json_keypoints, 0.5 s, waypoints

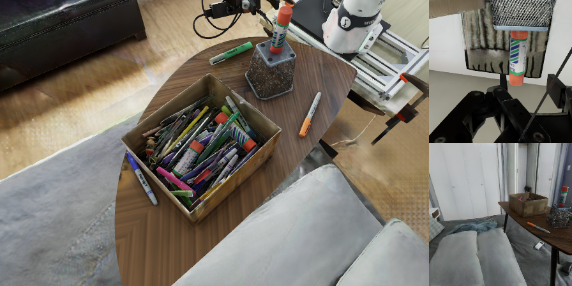R 400 -62 157, 41 90 16, -91 42 0, 50. Camera 848 274 581, -30 -34 -89, -74 67 -1
{"arm": {"points": [351.1, -170.1, 137.0, 432.3, -77.0, 156.5, 368.6, -47.9, 156.7]}}

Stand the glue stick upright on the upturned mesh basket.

{"arm": {"points": [349.8, -170.0, 138.4, 431.1, -77.1, 158.0, 367.4, -47.8, 158.0]}}
